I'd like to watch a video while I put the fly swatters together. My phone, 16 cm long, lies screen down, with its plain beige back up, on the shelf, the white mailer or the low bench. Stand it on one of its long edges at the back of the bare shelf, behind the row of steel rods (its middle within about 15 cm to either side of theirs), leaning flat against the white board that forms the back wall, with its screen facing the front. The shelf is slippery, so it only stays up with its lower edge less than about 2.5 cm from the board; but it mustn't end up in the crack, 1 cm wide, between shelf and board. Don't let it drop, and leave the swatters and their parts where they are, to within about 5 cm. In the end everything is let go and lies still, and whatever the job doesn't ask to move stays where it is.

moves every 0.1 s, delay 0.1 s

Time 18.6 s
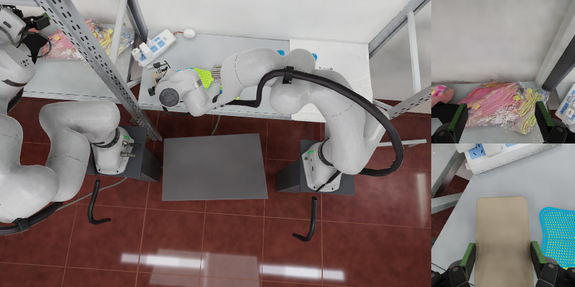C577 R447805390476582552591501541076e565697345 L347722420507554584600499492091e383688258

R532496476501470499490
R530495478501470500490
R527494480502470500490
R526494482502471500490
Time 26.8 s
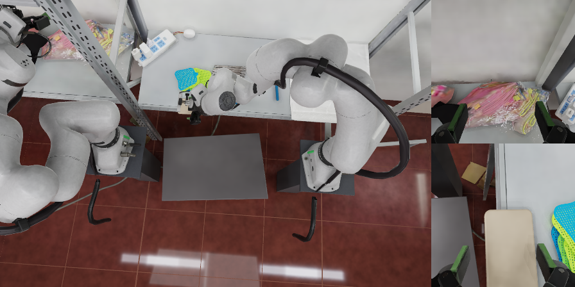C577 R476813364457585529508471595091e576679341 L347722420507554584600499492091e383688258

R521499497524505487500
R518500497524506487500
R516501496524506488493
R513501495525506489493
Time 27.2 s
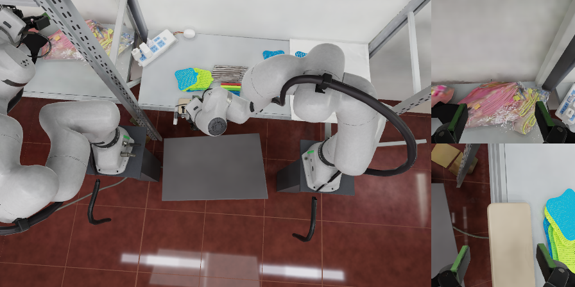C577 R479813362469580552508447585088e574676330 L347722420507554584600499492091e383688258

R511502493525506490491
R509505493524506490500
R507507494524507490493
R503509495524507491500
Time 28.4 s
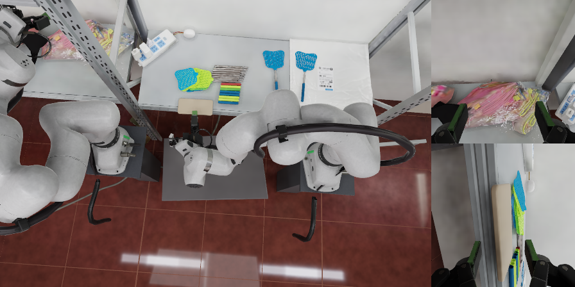C577 R483813357497527596503404527063e554698308 L347722420507554584600499492091e383688258

R498508504518506497495
R498507504517506498500
R499506504515506498495
R499506504513505498500
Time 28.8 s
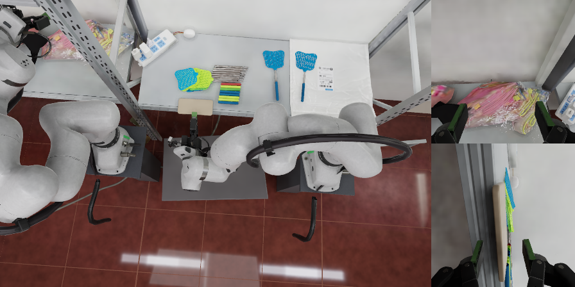C577 R483814358503508600501400508057e550711302 L347722420507554584600499492091e383688258

R499505505510504498500
R499504506507503499500
R500503507505502499500
R501502507503502499500
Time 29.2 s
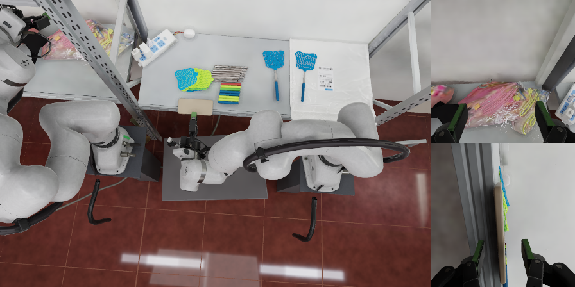C577 R482815359505500600501400500055e549718300 L347722420507554584600499492091e383688258

R501502507503502499500
R501502507503501499500
R502502507503501499500
R502503506503501499500
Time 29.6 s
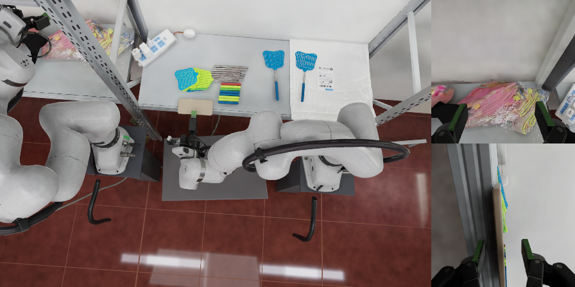C577 R482815361506499600501400499055e548719300 L347722420507554584600499492091e383688258

R502503505
R501503503
R501503502
R501502502
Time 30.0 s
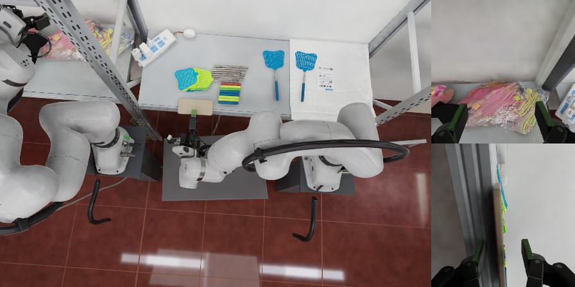C577 R483815362506498600501400498055e548720300 L347722420507554584600499492091e383688258

R501502502
R501502502
R501502502
R501502502
R501503501
R500502501
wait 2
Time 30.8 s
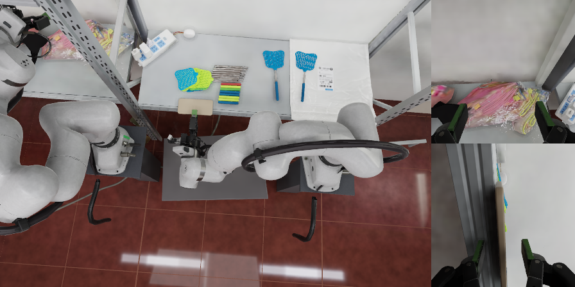C577 R483815362507497600500400497055e548721300 L347722420507554584600499492091e383688258

hold
hold
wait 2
R500500500500500500460
R500500500500500500460
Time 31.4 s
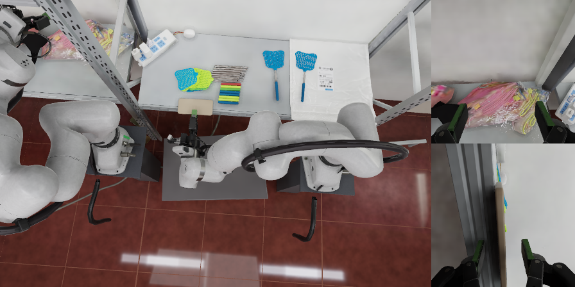C577 R483815362507497600500400497053e548721300 L347722420507554584600499492091e383688258

R500500500500500500460
R500500500500500500460
R500500500500500500468
R500500500500500500478
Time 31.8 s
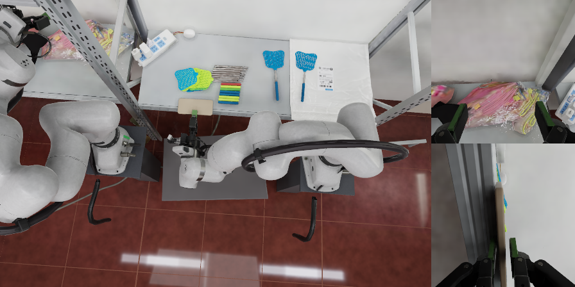C577 R483815362507496600500400496013e548721300 L347722420507554584600499492091e383688258

R499500500500500500487
R499500500500500500489
R499499500500500500489
R499499500500500500490
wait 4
R500484501
R501468502499500500490
R506455515493500500490
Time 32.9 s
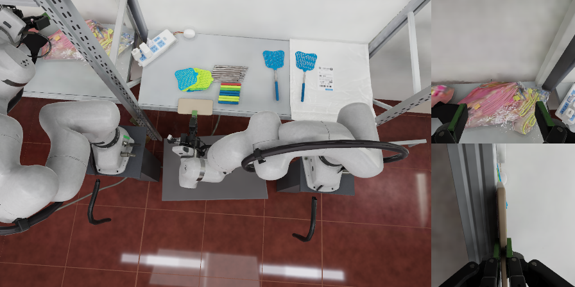C577 R483815362507496600500400496010e548720301 L347722420507554584600499492091e383688258

R513446527487499501490
R520452539482499501490
R527460546478499501490
R530469544479499501490
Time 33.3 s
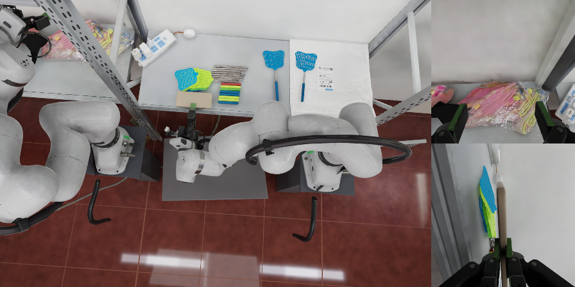C577 R482804369508505600501400505010e551707305 L347722420507554584600499492091e383688258

R531474540478498501490
R530476536478497501490
R528478531479497501490
R527477532480497501490
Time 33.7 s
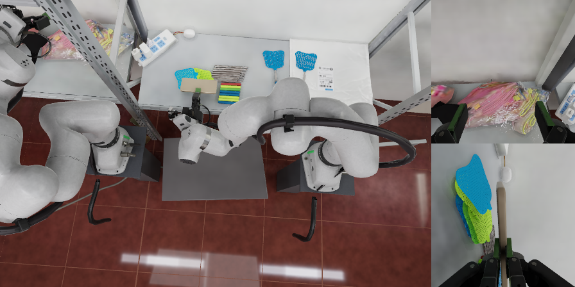C577 R489797385509527596502404527010e561688316 L347722420507554584600499492091e383688258

R527478532479498501490
R526480531480498502490
R527481532480498502490
R528483533479499502490
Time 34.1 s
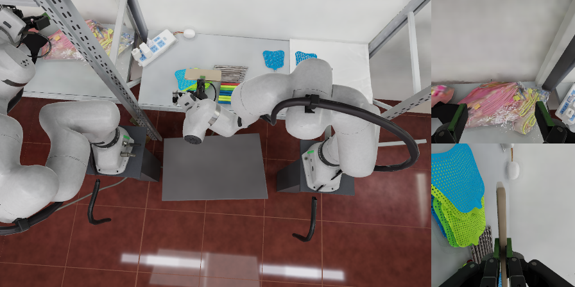C577 R493792397507544590503410544010e570678324 L347722420507554584600499492091e383688258

R528485530480499502490
R528488532480500503490
R527490532480500503490
R526492532480500503490
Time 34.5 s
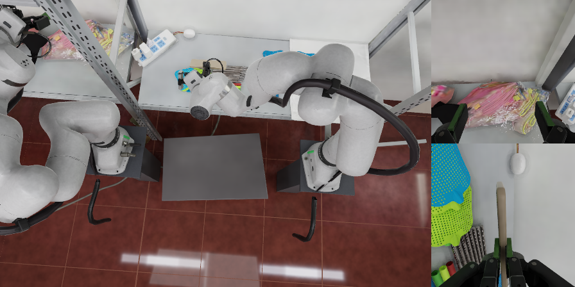C577 R500789409507560580503420560010e579672331 L347722420507554584600499492091e383688258

R525494533480500503490
R524496533480499503490
R522498534480499503490
R520499536481499504490
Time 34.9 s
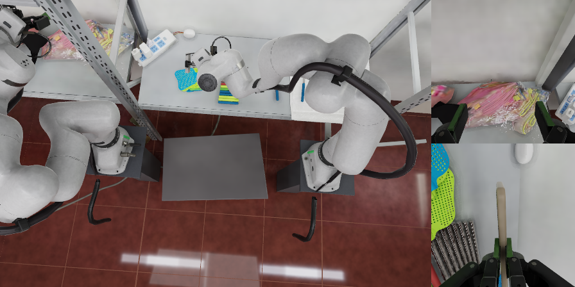C577 R507790421507574567504433574010e586670338 L347722420507554584600499492091e383688258

R517500537482500504490
R513501533484500504490
R510504533484500504490
R507507534483499505490
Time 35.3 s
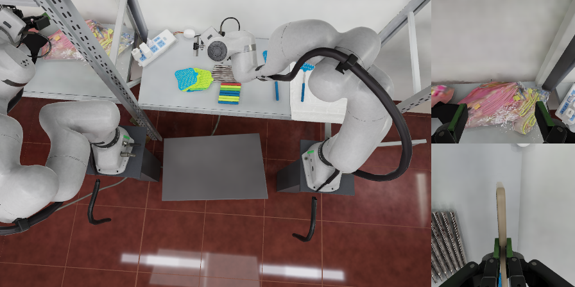C577 R515790433507584553505446584010e590670345 L347722420507554584600499492091e383688258

R502506527487499505490
R502507529488499505490
R501507527489500505490
R498505521491500505490
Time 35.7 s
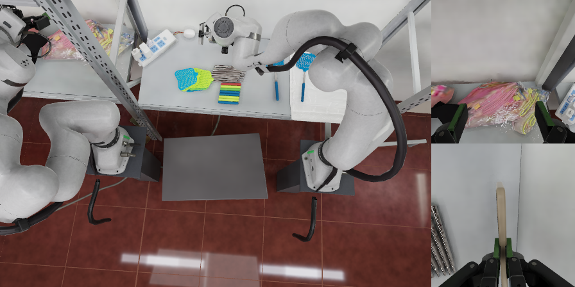C577 R519793441506590543505456590010e592673351 L347722420507554584600499492091e383688258

R498505520492500504490
R497505518493501504490
R497505516493501503490
R497504513494501503490
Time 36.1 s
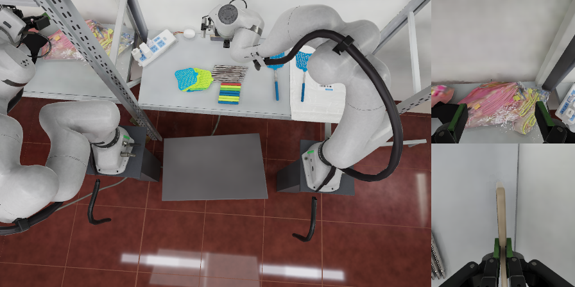C577 R520796448504593536505464593010e593677357 L347722420507554584600499492091e383688258

R497503511495501503490
R496503509496501503490
R496502507497502502490
R496502507497502502490
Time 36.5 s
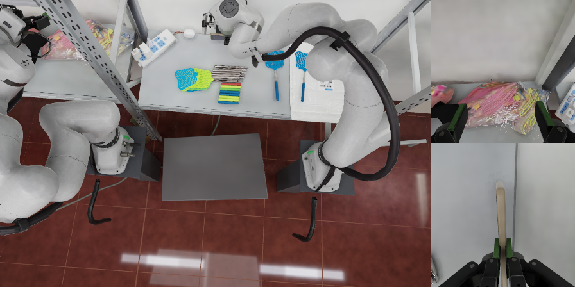C577 R520798452504594533505467594010e593680360 L347722420507554584600499492091e383688258

R496502507497502502490
R496501507497502503490
R496499505497502503490
R497497503498501503490
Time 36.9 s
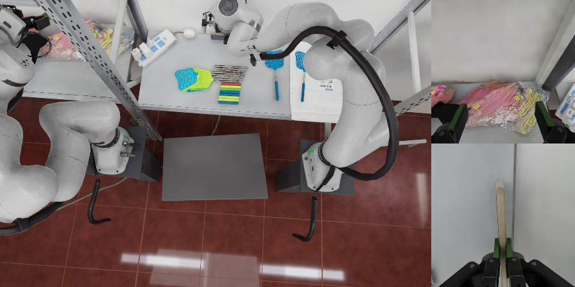C577 R520800453504595532505468595010e593682361 L347722420507554584600499492091e383688258

R497495501498501502490
R497495500498501502490
R497494499498502502490
R497495499498502503490
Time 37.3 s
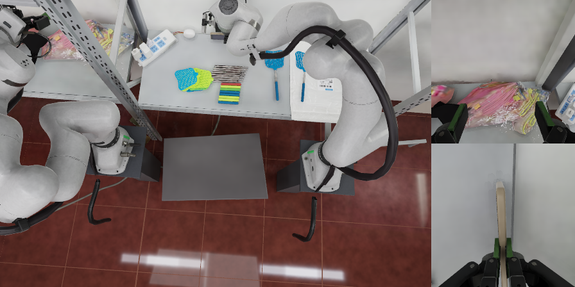C577 R520800454504595531504469595010e593682362 L347722420507554584600499492091e383688258

R497495499499502503490
R497495500499502503490
R497495500499502503490
R497495500499502503490
R497495500499502503490
R497495500499502503490
R498495500499502502490
R499496500
